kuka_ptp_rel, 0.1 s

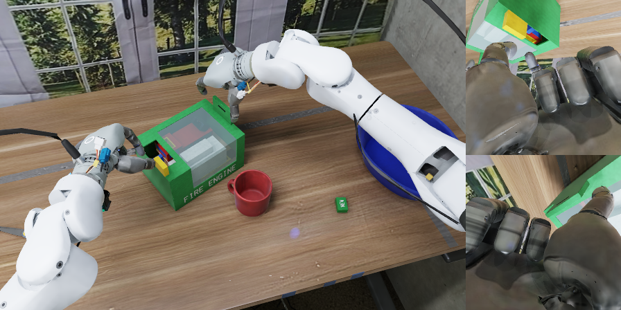R joints -7 -34 -44 -84 -52 15 45, 694 -107 178, 22 -24 -95, -91 -41 -10, 90, tips -70 -112 233, -68 -219 233, -23 -143 136, -2 -144 133, 17 -151 126. L joints 34 54 40 -134 16 52 -16, 567 94 202, 16 -39 -91, 93 37 0, 17, tips -74 150 217, -74 173 217, -45 148 126, -24 150 123, -4 157 116. Camera 39 67 852, 59 -17 -79, -28 -96 0

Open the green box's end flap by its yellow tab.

R: PTP_REL {A1 -0.07, A2 0.08, A3 -0.14, A4 0.46, A5 -0.19, A6 0.16, A7 -0.50}
R: GRIP(91.7)
L: GRIP(19.3)
